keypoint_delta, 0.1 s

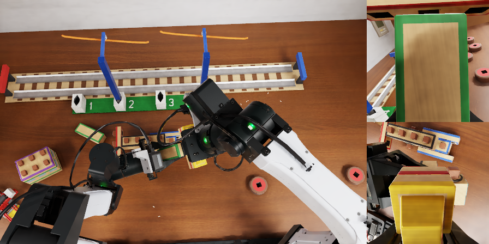R 19 658 206, -37 92 14, 89 30 35, 30. L -16 739 220, 96 3 29, 27 28 -92, 31. Camera 899, 0 93 37, 100 0 0

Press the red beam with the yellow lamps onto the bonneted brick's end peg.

R499502500528510510474492488 L500500500491491529508509471
